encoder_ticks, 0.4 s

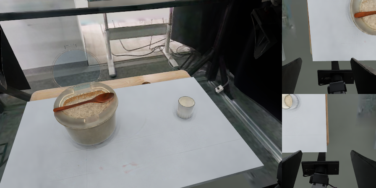R joints -11 86 110 -88 -4 -9, 276 -358 312, 45 -1 -89, -1 -100 0, 87. L joints 11 85 112 -87 5 11, 274 354 325, 50 0 -87, -2 -100 -1, 87. Camera -88 104 552, 74 -18 -65, -24 -97 0
1922,3029,3302,1051,1999,1944,87,2172,3013,3317,1053,2110,2172,87

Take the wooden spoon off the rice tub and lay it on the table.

1922,3029,3302,1051,1999,1944,87,2120,3013,3281,1084,2124,2247,87
